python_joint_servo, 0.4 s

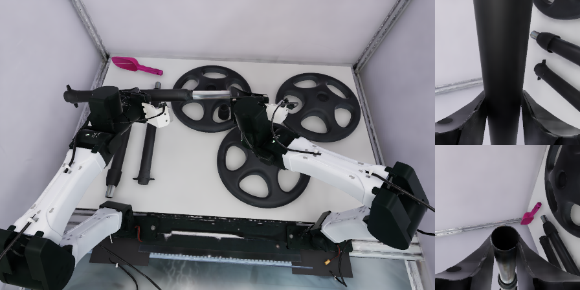R joints 51 85 59 5 46 102, 355 -18 262, 97 6 -24, -23 -9 -97, 24. L joints -7 57 44 -12 9 82, 348 272 237, 87 -27 -41, -45 -8 -89, 37. Camera -107 9 825, 46 2 -89, 6 -100 0
right.servo_j([0.895, 1.478, 1.031, 0.080, 0.799, 1.774])
right.gripper.move(0.024)
left.servo_j([-0.130, 1.002, 0.771, -0.212, 0.163, 1.439])
left.gripper.move(0.037)

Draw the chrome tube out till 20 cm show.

right.servo_j([0.847, 1.410, 0.979, 0.051, 0.808, 1.754])
right.gripper.move(0.000)
left.servo_j([-0.066, 0.983, 0.756, -0.221, 0.164, 1.470])
left.gripper.move(0.000)
